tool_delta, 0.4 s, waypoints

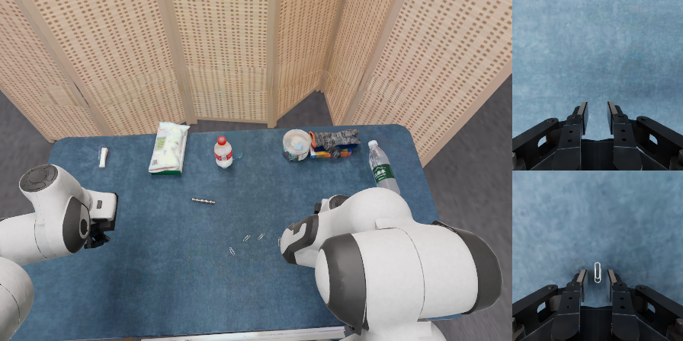R 214 1059 312, 0 100 0, 98 0 -20, 24. L -410 898 301, 0 100 0, 9 0 -100, 24. Camera 1084, 1 87 49, 100 -1 0

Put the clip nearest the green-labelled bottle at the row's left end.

R503501508499500500500 L500500500500500500499
